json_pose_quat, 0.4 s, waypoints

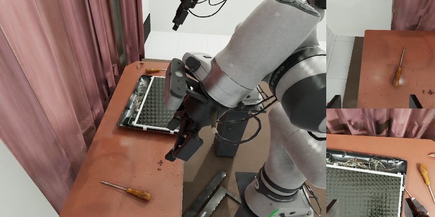R 351 -361 404, 46 1 -89, 2 -100 0, 86. L 351 368 413, 49 2 -87, 0 -100 -3, 89. Camera 349 691 811, 4 -74 -67, -100 -5 0
{"right": {"position": [0.351, -0.361, 0.404], "rotation": [0.004, -0.971, -0.009, -0.238], "gripper": 0.086}, "left": {"position": [0.351, 0.368, 0.413], "rotation": [0.013, -0.967, 0.005, -0.256], "gripper": 0.089}}

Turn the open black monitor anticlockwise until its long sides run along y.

{"right": {"position": [0.398, -0.406, 0.324], "rotation": [0.045, -0.978, 0.018, -0.203], "gripper": 0.026}}
